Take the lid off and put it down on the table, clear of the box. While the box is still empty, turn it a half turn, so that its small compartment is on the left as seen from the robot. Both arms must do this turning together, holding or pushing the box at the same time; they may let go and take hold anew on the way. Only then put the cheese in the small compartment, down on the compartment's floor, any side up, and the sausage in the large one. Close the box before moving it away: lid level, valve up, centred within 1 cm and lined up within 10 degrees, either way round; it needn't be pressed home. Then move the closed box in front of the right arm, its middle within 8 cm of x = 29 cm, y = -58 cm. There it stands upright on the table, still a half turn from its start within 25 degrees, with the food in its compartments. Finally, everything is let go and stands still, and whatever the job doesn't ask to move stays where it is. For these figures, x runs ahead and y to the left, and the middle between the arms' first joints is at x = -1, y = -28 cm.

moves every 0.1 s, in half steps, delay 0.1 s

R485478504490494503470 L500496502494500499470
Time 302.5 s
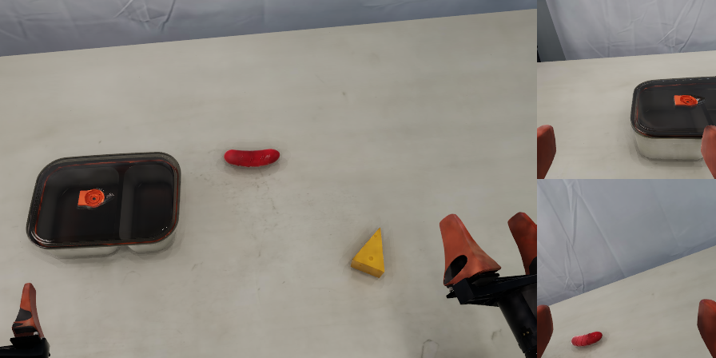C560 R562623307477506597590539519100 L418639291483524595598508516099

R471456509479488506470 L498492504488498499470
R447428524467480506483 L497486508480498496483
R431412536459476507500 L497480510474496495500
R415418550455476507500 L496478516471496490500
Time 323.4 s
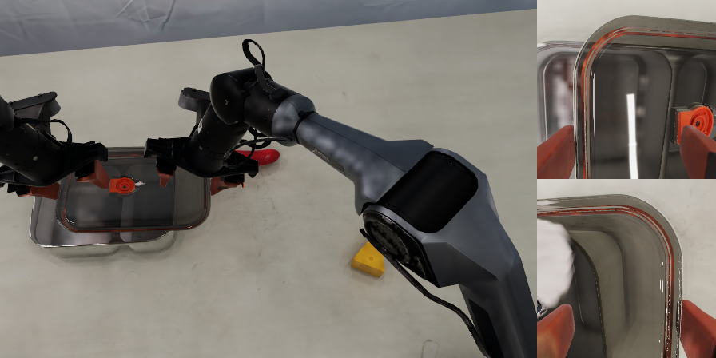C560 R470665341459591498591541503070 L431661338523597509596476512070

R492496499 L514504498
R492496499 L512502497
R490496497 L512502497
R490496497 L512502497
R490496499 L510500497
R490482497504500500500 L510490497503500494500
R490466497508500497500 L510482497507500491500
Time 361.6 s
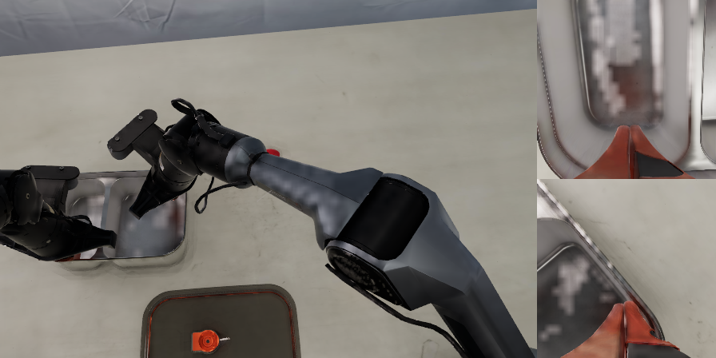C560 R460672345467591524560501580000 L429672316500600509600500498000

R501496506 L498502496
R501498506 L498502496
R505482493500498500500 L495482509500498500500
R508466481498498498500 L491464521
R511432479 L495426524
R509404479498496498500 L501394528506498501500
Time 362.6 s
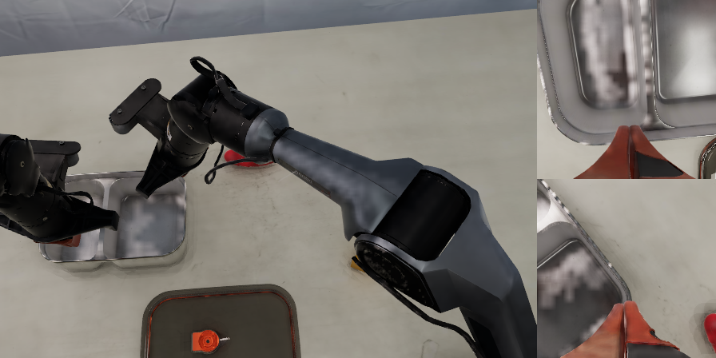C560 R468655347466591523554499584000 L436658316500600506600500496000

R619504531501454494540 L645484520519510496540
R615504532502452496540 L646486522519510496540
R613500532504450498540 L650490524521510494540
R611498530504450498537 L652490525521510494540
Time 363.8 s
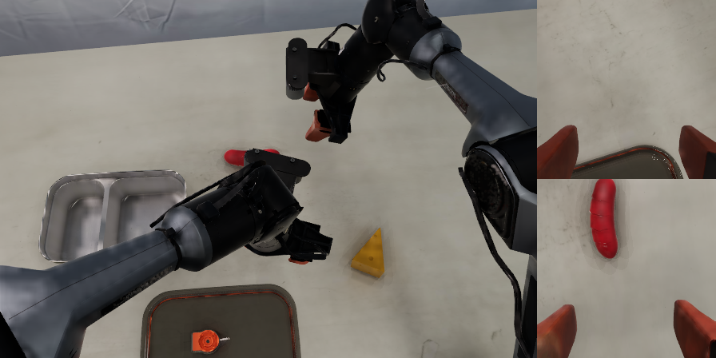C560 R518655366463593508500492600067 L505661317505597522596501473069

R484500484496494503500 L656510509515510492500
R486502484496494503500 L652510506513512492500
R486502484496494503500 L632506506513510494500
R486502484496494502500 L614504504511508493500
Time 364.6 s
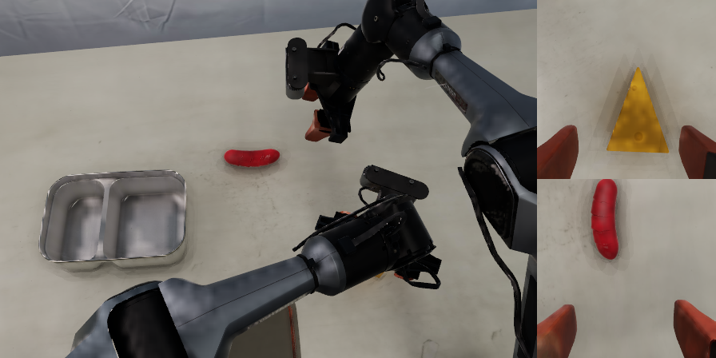C560 R518655366463592507499492600067 L539667316509595529593502463069

R486502484494494501500 L517486510505500493500
R486502484494496501500 L515486510505500493500
R486502484496496502500 L517486508505500493500
R486502484496496502500 L517486508505500493500
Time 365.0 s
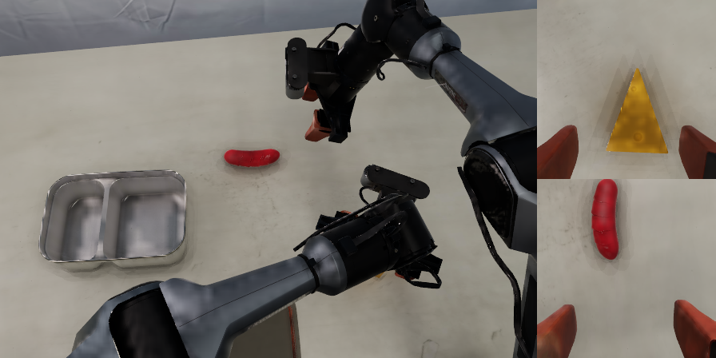C560 R518655366463592507499492600067 L539667317509595529593502464069

R486502484496494502500 L517486508505500493500
R486502484496494502500 L517486510505500493500
R486502484496494502500 L517486508505500493500
R486502484496496502500 L513488508505500495500
R486502484496496502500 L511490507505500495500
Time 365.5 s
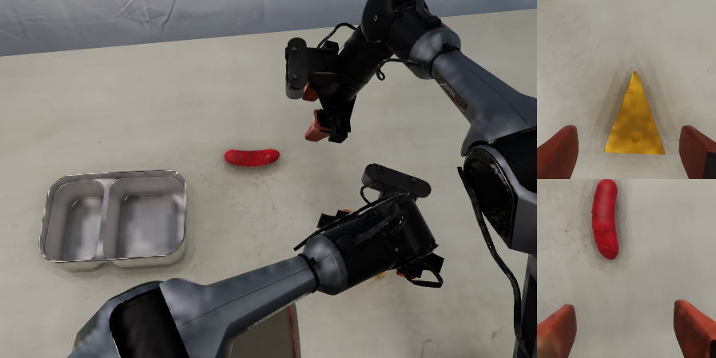C560 R518655366463592507499492600067 L539667317509595529593502464069

R486502484496496502500 L511490507505500495500
R486502484496496502500 L511492507505500495500
R486502484496494502500 L511492505505500495500
R490502487496496502500 L511490505503500494500
R490502487496496502500 L511492505503500494500
R490502487 L511492505503500494500
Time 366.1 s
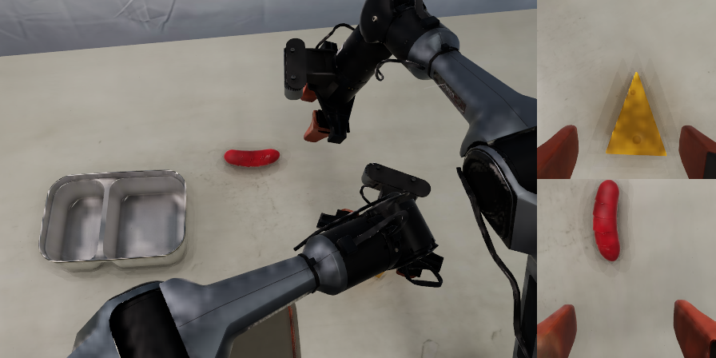C560 R517655366463593507498492600067 L539667317509595530593502464069

R492502487 L513492506503500494500
R492502487 L513492506503500494500
R492502487 L513492506503500494500
R490502487 L512492503503500494500
R490502487 L512492503503500494500
R491502489 L510492503
R493500491 L509492505
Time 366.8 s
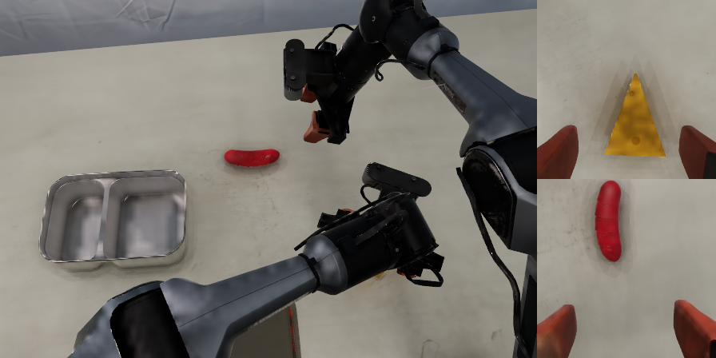C560 R517655365463593506498493600067 L540667317510595530593502464069

R493502491 L509492505
R493500491 L510492503
R493500491 L517508512503502494492
R493500491 L520522521503502494492
R493500491 L520522521503502494500
R493500493 L516524520
R493502491 L514522518503502494500
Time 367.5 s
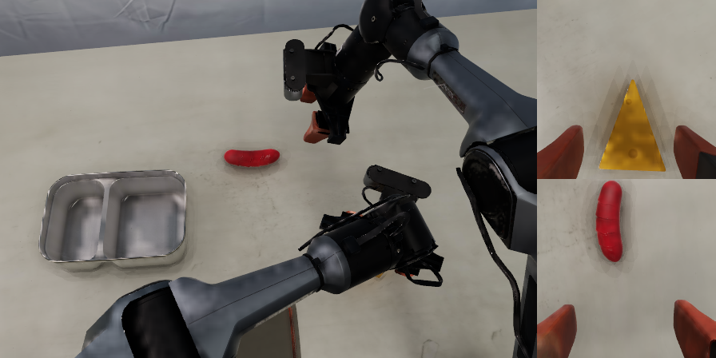C560 R517655365463593506498493600067 L541671319509595530593502464062

R493500493 L514518516503502494500
R495502493 L513512512503502494500
R495502493 L511510509
R495502495 L509510509
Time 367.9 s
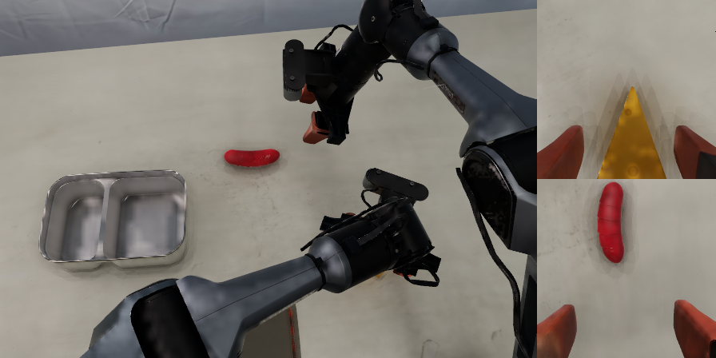C560 R517655365462592506498493600067 L541674320510595530593502463062

R495500495 L507514507
R495500495 L505518507
R495502495 L505520507
R495502495 L505516507
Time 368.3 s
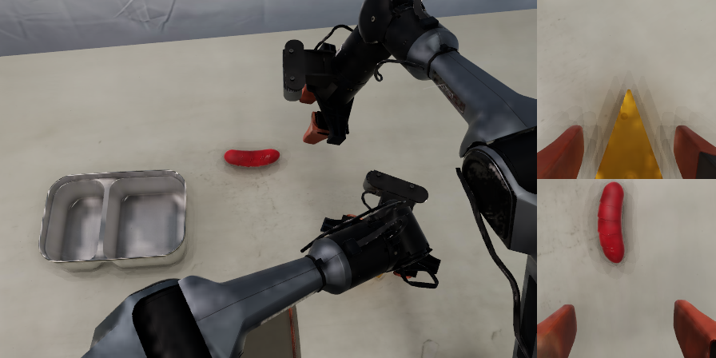C560 R517655365462592505498493600067 L542676320511595530593501463062

R495500495 L505508507502500498460
R495500495 L503504506502500498460
R495500495 L503500506502500496471
R495502495 L505498507502500496482
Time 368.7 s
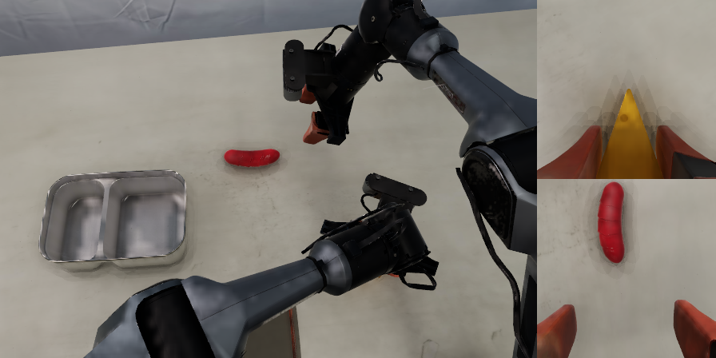C560 R517655365462593505498493600067 L542678320511595530593501463036

R495500495 L505498507502500496483
R497500496 L505498507502500496483
R497500496 L505498507502500496484
R496502498 L505498507
R496502498 L505498507
R496500498 L503498506
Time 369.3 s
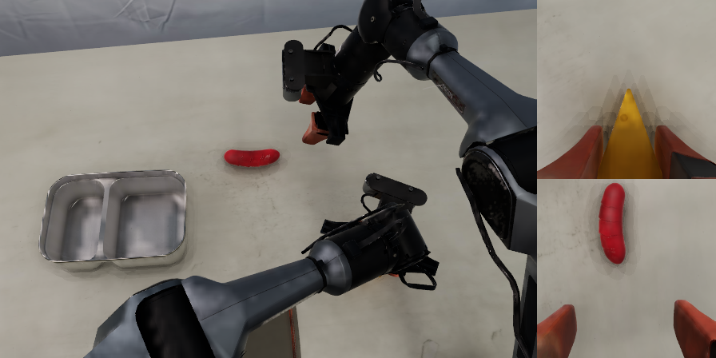C560 R516655365462592505498494600067 L542678320511595530593501462035

R496502498 L501500506
R496500498 L501500506
R496500498 L501500506
R496500498 L501500506
R496502498 L501500506
R496502498 L501500506
L502500504
hold
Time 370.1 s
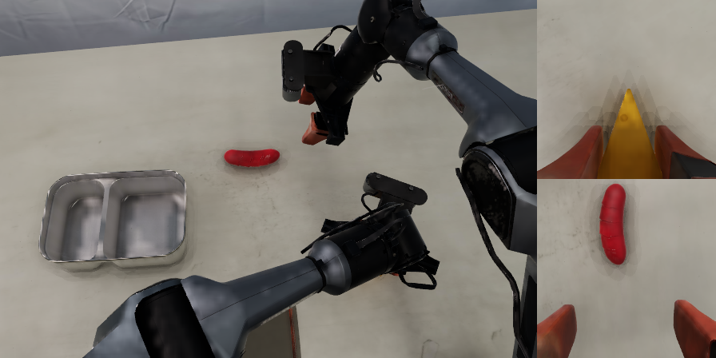C560 R516655365462592505497494600067 L543678320512595530593500462035

hold
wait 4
L488476501
L475450503502500498490
R478510497 L455418505
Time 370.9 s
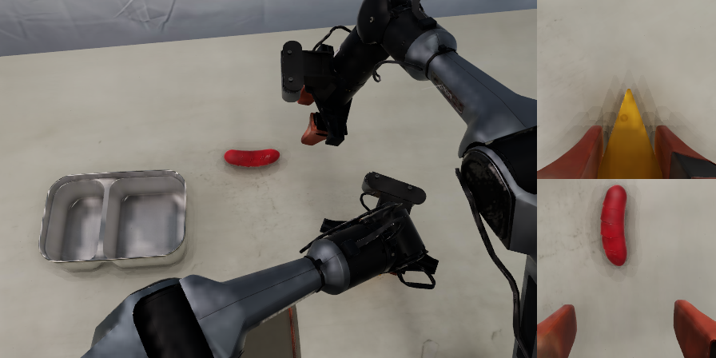C560 R516655364462592505497494600067 L541677320512595530593500463035

R456522495496500500500 L443390505505500495490
R429536491492502497500 L421394506505496495490
R404542490492502497500 L401408506502494496490
R410536495494504497500 L386444508500490498490
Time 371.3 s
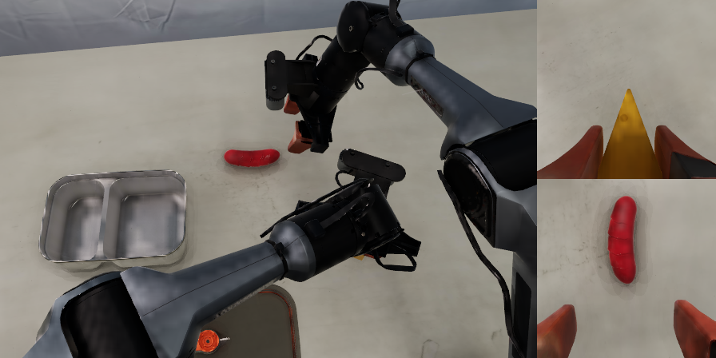C560 R509660363463593500495498600067 L530662322513594533594499465035

R424532499497504496500 L378468509500488500490
R455516503 L374484509500486498490
R485504508 L374492509500486498490
R501496510 L374492511500486498490
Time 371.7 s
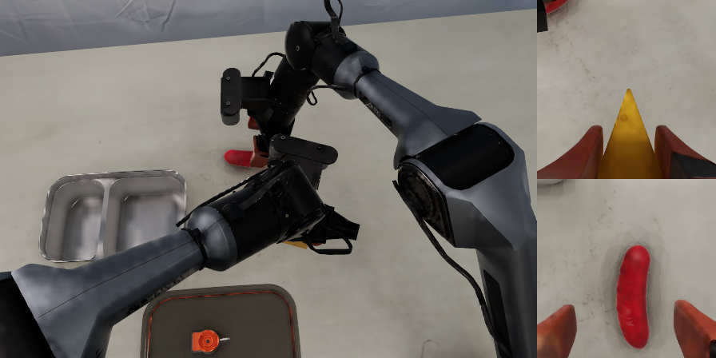C560 R496666360464593497495501600067 L509657323509594533596500474035

R505492511 L374492513500488498490
R505492509 L376490511500488498490
R505494509 L376492511500486498490
R505494509 L378492509500486498490
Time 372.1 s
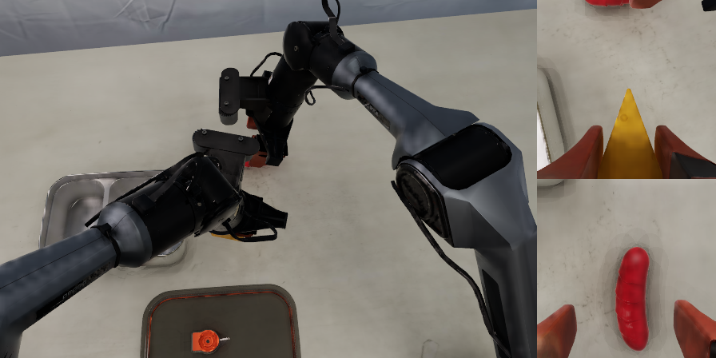C560 R495665361464593498496501600067 L485657326505594534598501482035

R505494509 L376494509500486498490
R505494509 L376494509500486498490
R505494509 L376494509500486498490
R505496507 L376494509500486498490
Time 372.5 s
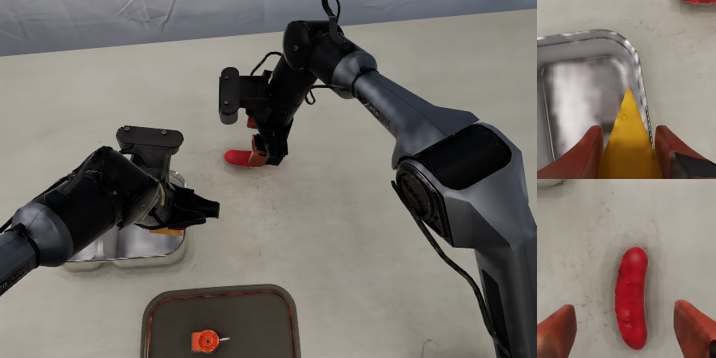C560 R495665361465593498496501600067 L463657327502594534600501492035

R505498505 L376494509500486498490
R504498502 L378494509500486498490
R504498502 L380492510500488500490
R504498502 L398492510500490498490
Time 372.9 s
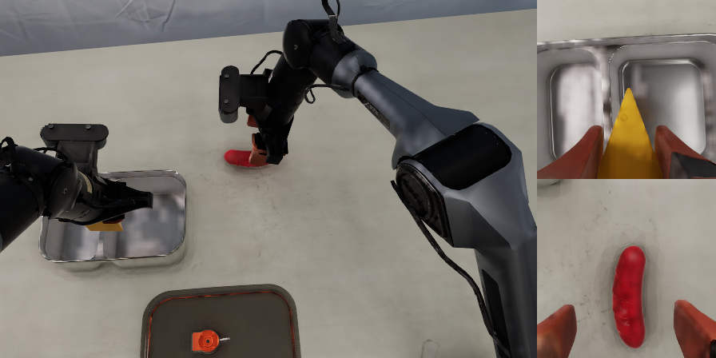C560 R496665361465594498496500600067 L440657329498594533600501502035

R504498502 L414492510500492498490
L453494506
L483494504
L502494504
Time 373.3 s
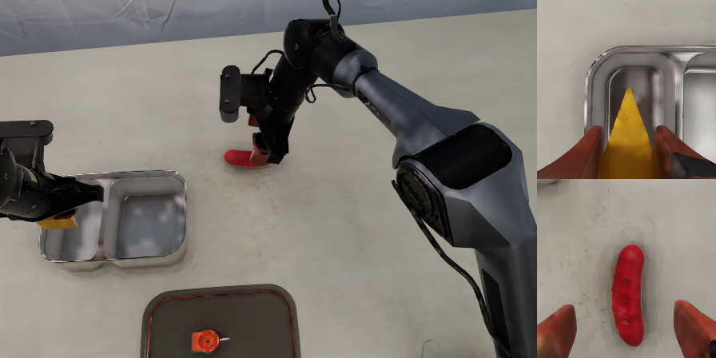C560 R496665362465594499496500600067 L426657329496595532600502508035

L507494505
L509494505
L509494505
L509494505
L509494505
L509494505
L507494505
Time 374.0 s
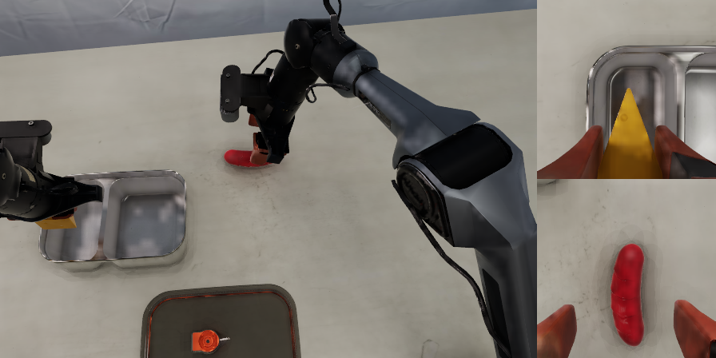C560 R496665362465594499497500600067 L426657329496595532600502508035

L505494505
L503494504
L503494504
L503494504
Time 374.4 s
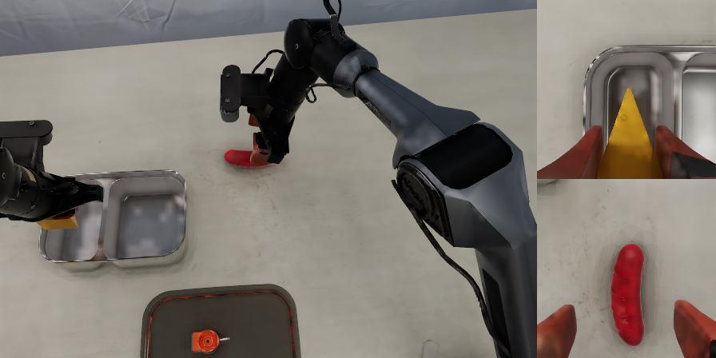C560 R496665362465594499497500600067 L426657329497595532600501507035

L503494504
L502496502
hold
hold
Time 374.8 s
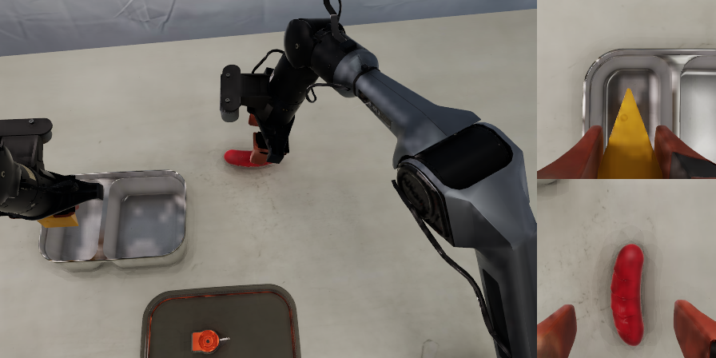C560 R496665362465594499497500600067 L427656330497594533600500507035

hold
R494522501500502500493 L502522502
R486544502500504500493 L502544502
R486556502 L504566500
R484560502 L504574497
R486550500 L504562497
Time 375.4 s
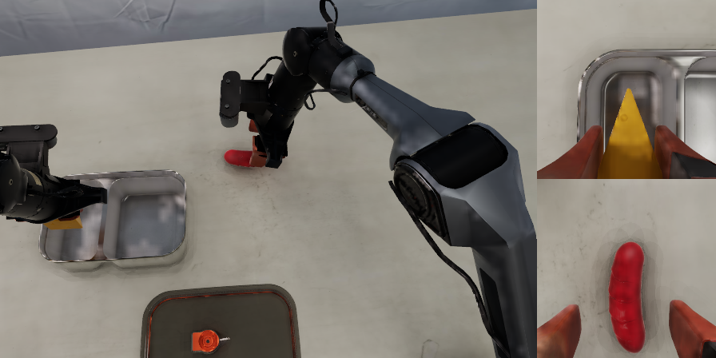C560 R496670362466594499498500600061 L427661331498594534600500507035

R486544500 L504552497
R488540501 L502546496
R488538499 L502544496
R488530499500500502500 L501534494
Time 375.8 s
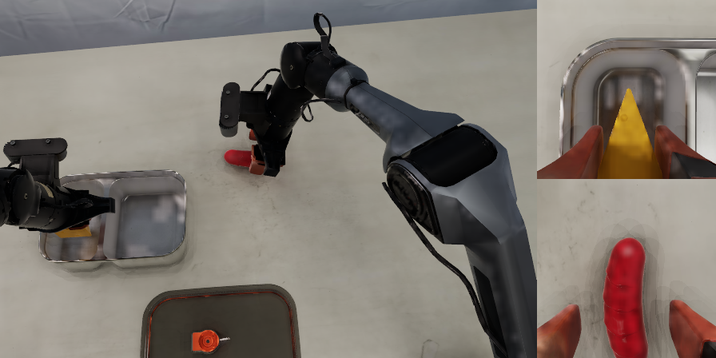C560 R496676362466594499500501600061 L427669331498594534600499508035

R488520499 L501528494
R488512499 L501528492
R488510497 L501530492
R488510497 L501530492
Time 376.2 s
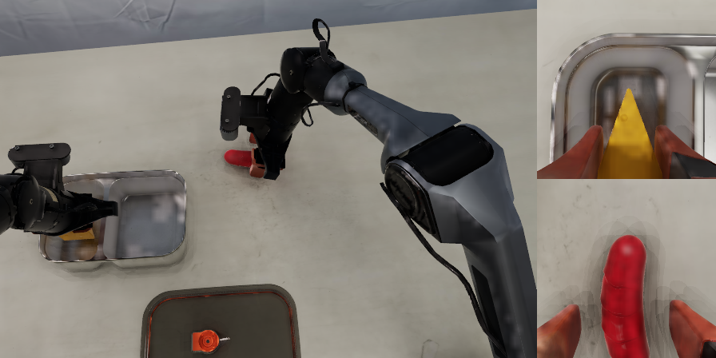C560 R496678362466594499500501600061 L427672331498594534600499508035

R490510497 L501530492
R492508497 L501526492
R494508497500498502460 L501520490498504502514
R494508497500498502460 L501516490498504502508
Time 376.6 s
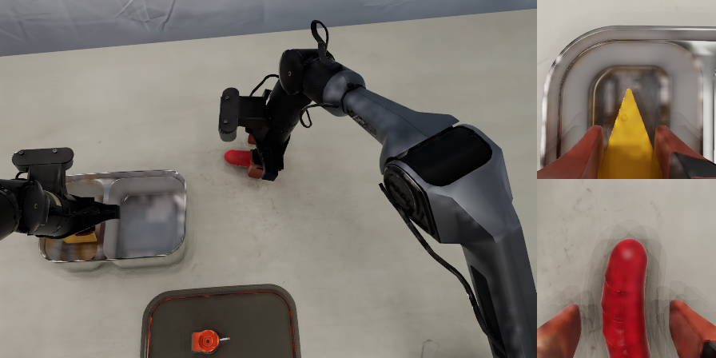C560 R495678362466594499500501600054 L427674331498594534600499508037

R494506499500498502473 L501514492498504502505
R494506499500498500491 L501512492
R494506499500498500492 L501512490
R494506499500498500492 L501514490
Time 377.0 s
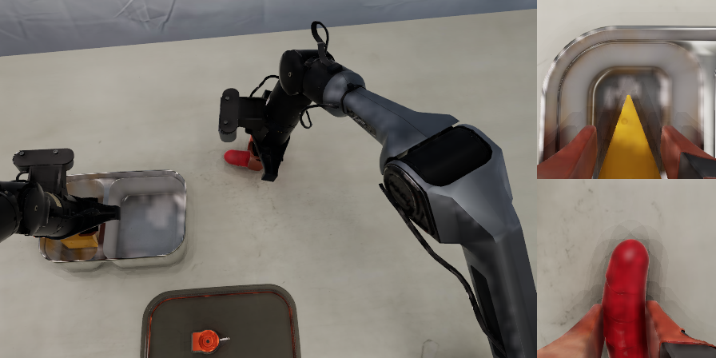C560 R495678362465594499500501600027 L427675331498594535600499508044

R494506499 L501514490
R494506499 L501514490
R494506499 L501514490
R496506500 L501514488
R498504498 L501510490
R498504498 L501506494
R498504498 L500504496
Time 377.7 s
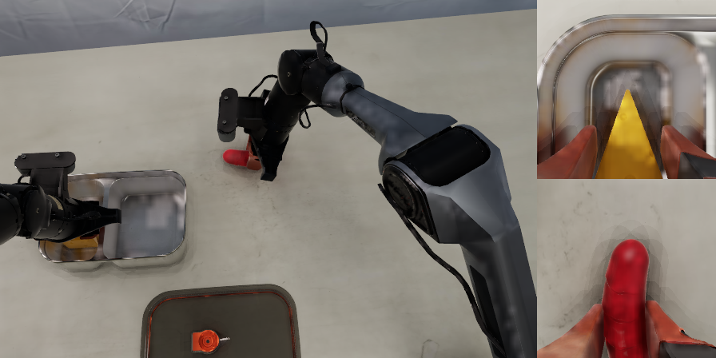C560 R494678362465594499500501600027 L427676331498594534600499507044

R498504498 L500504496
R500504498 L500504496
R500504498 L500504496
R500504498 L500504496
R500504498
R500504498
R500504498
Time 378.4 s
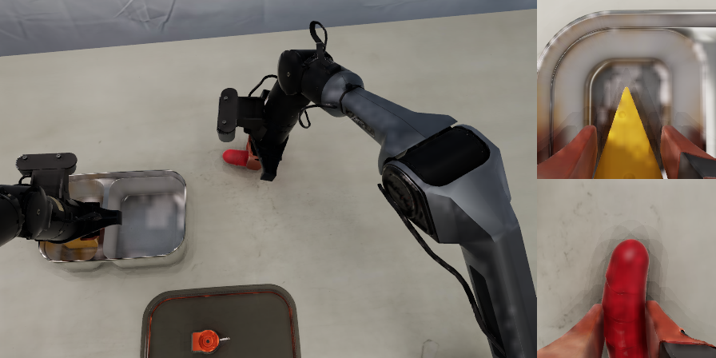C560 R494678362465594499500501600027 L428676330498594534600500507044

R500504498
R495476495502500502490 L498472500
R491448491503500504490 L498444500
R478412479505508507490 L498408498
R465376472509516509490 L498384502
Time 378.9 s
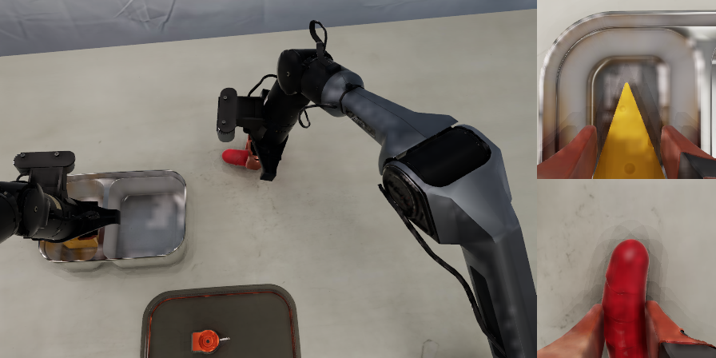C560 R494676361465594500499500600027 L428672330498594533600500506044

R450382462507530509490 L510394471497498494500
R443406453503540506490 L523412440494498485500
R443444453500548504490 L538450402489498476500
R447464457500552504490 L549478381488500470500
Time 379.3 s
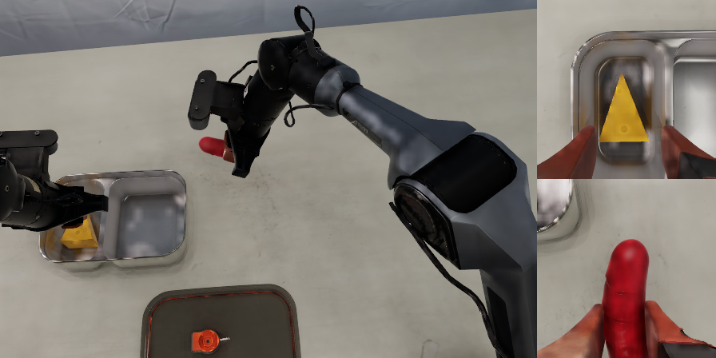C560 R485661354462592507513498599026 L429657325501595532600498506044

R448474463500554504490 L553498365486500468516
R451476470501554506490 L553502365486500468516
R451476472501554506490 L547500383487500472509
R449478472501554506490 L542498400489500474500
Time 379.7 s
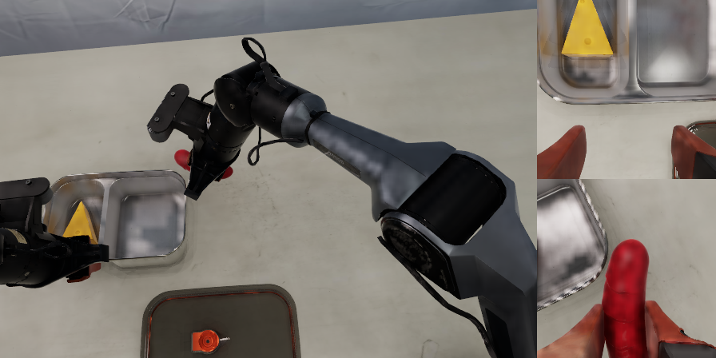C560 R475660346466593515539500592026 L437656304515595526598483506059

R449476472501552506490 L528496439494500483500
R447474473503552506490 L518494470497498490500
R447476473503552506490 L509494489499498494500
R449480470499554506490 L506494497
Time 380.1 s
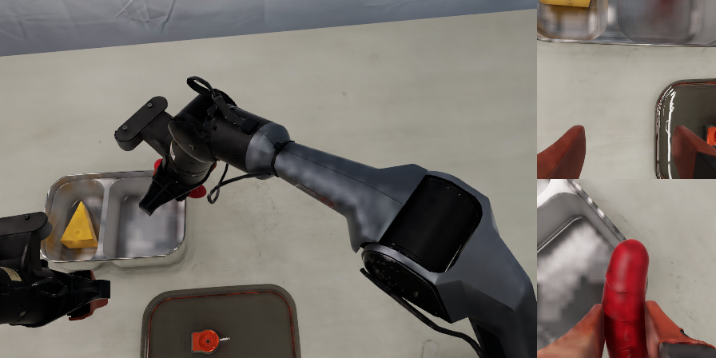C560 R467659339471593523563500578026 L441656294522595522597476506059

R452484468500552504490 L504494497
R454484466498552504490 L504494497
R461484471500546502490 L507496495
R467482476500542502490 L507494495
